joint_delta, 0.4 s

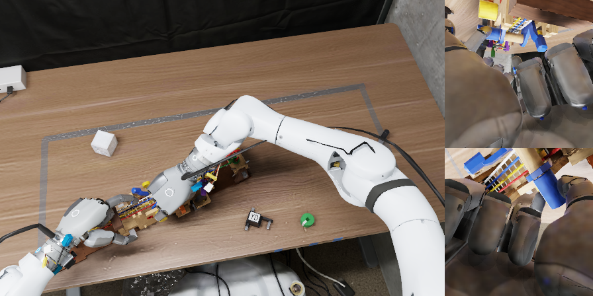R joints 17 -15 -84 -67 -90 58 -33, 435 147 103, 27 22 -94, 32 -94 -12, 18, tips -59 -150 230, -57 -176 231, -30 -145 134, -9 -147 131, 10 -153 122. L joints 76 54 -6 -88 19 -52 -8, 405 240 135, 4 -63 -78, 97 -18 19, 77, tips -72 125 225, -72 217 225, -30 153 127, -9 155 123, 10 160 115. Camera 47 80 1131, 46 -9 -88, -19 -98 0

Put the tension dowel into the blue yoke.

R505508496516494499488482i500500500m500500500r500500500 L500500500500500500500503t500501500i500499500r500500500
